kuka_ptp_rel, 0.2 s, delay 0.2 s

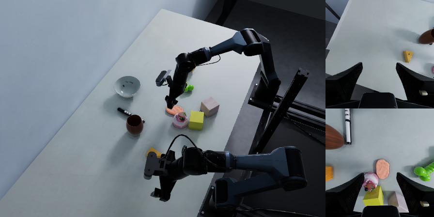R joints 38 119 -93 2 61 35, 349 -24 83, 12 11 -99, 5 -99 -10, 86. L joints 20 56 -41 -3 53 4, 217 378 178, 45 15 -88, 31 -95 0, 92. Camera 37 678 1064, 27 -52 -81, -89 -46 0

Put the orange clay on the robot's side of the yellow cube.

R: PTP_REL {A1 -0.30, A2 2.49, A3 -0.82, A4 -0.08, A5 0.11, A6 -0.33}
R: GRIP(84.9)
L: GRIP(91.2)
